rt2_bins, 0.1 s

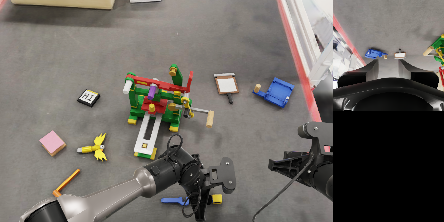R 278 -312 231, 61 -1 -79, 3 100 1, 34. L 248 -123 65, 2 -34 -94, 100 2 2, 36. Camera 22 -23 795, 56 0 -83, 1 -100 0

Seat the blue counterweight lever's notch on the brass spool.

0 128 128 128 128 128 128 154 128 128 127 129 128 128 150
